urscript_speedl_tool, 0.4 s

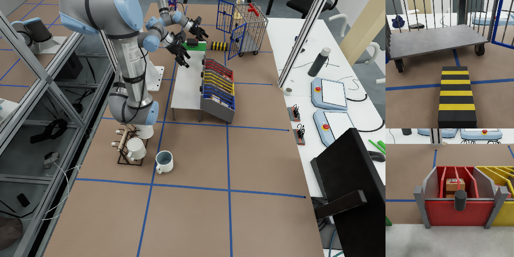R -25 780 1044, 64 77 -5, -8 0 -100, 88. L 121 940 1558, 81 57 -14, -17 0 -99, 87. Camera 1007, 0 82 57, 100 0 0

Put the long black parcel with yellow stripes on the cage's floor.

speedl(in_tool([0.000, 0.000, 0.000, 0.00, 0.00, 0.00]), a=5) # right
rq_move(0) # right
speedl(in_tool([0.000, 0.002, 0.127, 0.00, 0.00, 0.00]), a=5) # left
rq_move(1) # left
